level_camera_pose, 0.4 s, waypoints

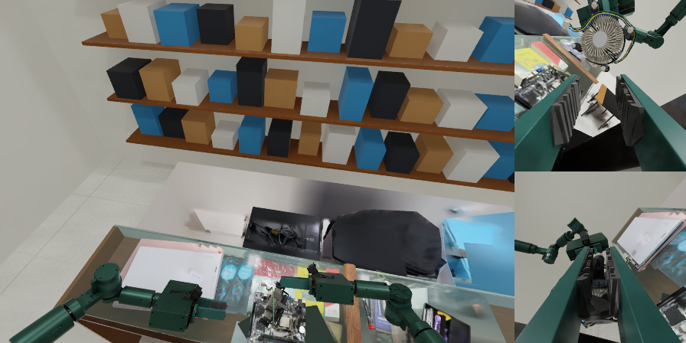R 81 690 284, -99 8 13, 14 82 56, 11. L -98 733 225, 98 18 -9, 6 -66 -75, 30. Base. Camera 948, 0 69 73, 100 0 0
R520672321401508513514582556011 L476683306598518491506434425030 B500500500

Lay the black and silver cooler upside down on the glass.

R519671321401503510509577563000 L478683305598517490504434425030
